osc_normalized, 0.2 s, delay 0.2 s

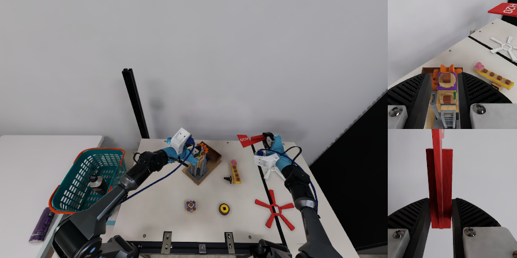R 405 -312 309, 98 9 -18, 16 22 96, 23. L 359 16 293, 66 -60 -45, -68 -73 -1, 29. Camera -87 36 853, 70 -2 -71, 1 -100 3

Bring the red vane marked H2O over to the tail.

[-0.017, 0.075, -0.025, 0.031, 0.023, 0.053, 1.00, 0.000, 0.000, 0.000, 0.000, 0.000, 0.000, 0.38]
